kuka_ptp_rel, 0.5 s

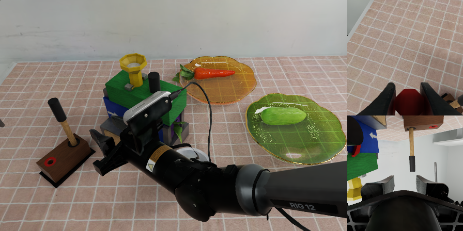R joints 57 113 -62 11 -42 -4, 329 155 179, 64 76 -11, -76 65 6, 42. L joints 7 70 -72 11 50 -16, 339 365 301, 68 24 -69, 33 -94 0, 19. Camera 13 19 529, 70 1 -71, -1 -100 -3

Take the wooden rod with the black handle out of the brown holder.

R: PTP_REL {A1 2.37, A2 14.80, A3 -12.07, A4 2.78, A5 -6.01, A6 -3.31}
R: GRIP(42.1)
L: PTP_REL {A1 -0.15, A2 0.41, A3 -0.60, A4 -0.09, A5 0.47, A6 -0.02}
L: GRIP(0.0)
